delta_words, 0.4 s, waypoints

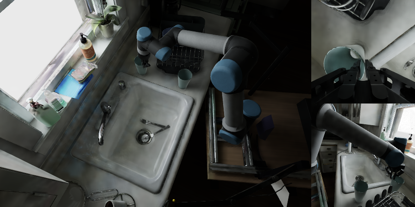R -72 1012 790, -6 99 11, 43 12 -89, 10. Camera 1142, 0 89 45, 100 0 0

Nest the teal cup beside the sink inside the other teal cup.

R right 1 up 7 near 2 tipaway 0 close 10
